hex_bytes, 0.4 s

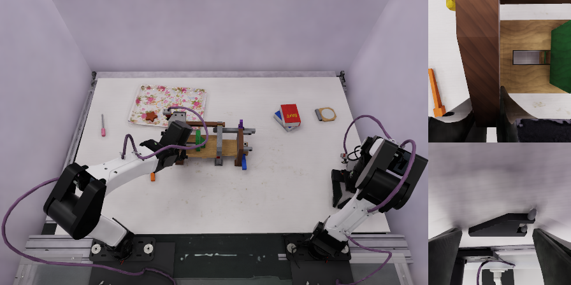R 463 940 334, -5 97 -24, 98 0 -20, 80. L -124 867 509, 0 70 71, 100 2 -2, 14. Camera 952, 0 85 53, 100 0 0

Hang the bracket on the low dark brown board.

7FC8078027F67FB7FAACE800800800800800800FFF
